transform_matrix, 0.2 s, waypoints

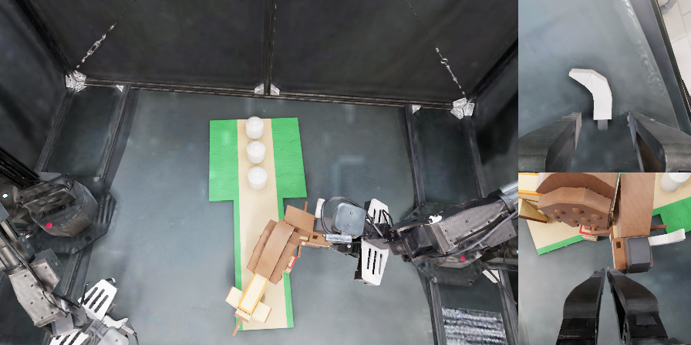R -71 -170 168, 10 54 -84, 98 -19 -1, 0. L -239 327 13, 0 0 -100, -89 45 0, 42. Camera -260 -17 867, 44 2 -90, 8 -100 1
right matrix: 0.165 0.981 0.098 -0.071 0.820 -0.192 0.539 -0.170 0.547 -0.009 -0.837 0.168; gripper: 0.000
left matrix: -0.451 -0.892 0.001 -0.239 -0.892 0.451 -0.005 0.327 0.004 -0.003 -1.000 0.013; gripper: 0.042

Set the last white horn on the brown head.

right matrix: 0.170 0.979 0.109 -0.065 0.814 -0.202 0.544 -0.161 0.555 -0.004 -0.832 0.158
left matrix: -0.448 -0.894 0.002 -0.237 -0.894 0.448 -0.006 0.327 0.004 -0.005 -1.000 0.012
